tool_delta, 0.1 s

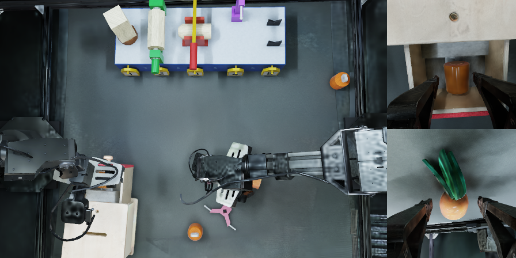R 105 844 -62, 53 84 -16, 29 0 96, 60. L -272 789 -62, -1 95 -33, -100 1 6, 45. Camera 868, -6 99 8, 100 6 0

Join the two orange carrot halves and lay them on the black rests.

R497501509500499500501 L501500504500500500501
